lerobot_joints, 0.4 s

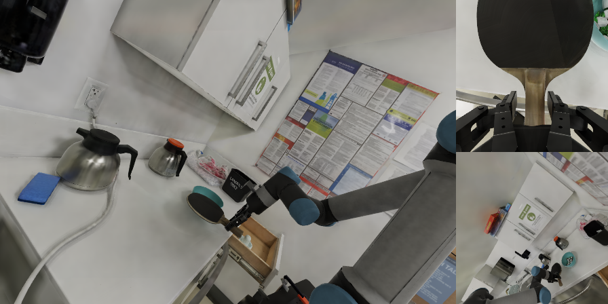R joints -194 -89 142 -154 -78 -48, 418 89 108, 22 16 -96, 58 -82 0, 39. Camera 55 654 433, 71 -69 -15, -53 -66 52
{"j1.pos": -193.5, "j2.pos": -88.5, "j3.pos": 142.1, "j4.pos": -153.9, "j5.pos": -78.3, "j6.pos": -47.6, "grip.pos": 46}

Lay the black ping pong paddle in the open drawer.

{"j1.pos": -205.7, "j2.pos": -93.9, "j3.pos": 141.9, "j4.pos": -146.1, "j5.pos": -76.6, "j6.pos": -57.7, "grip.pos": 0}
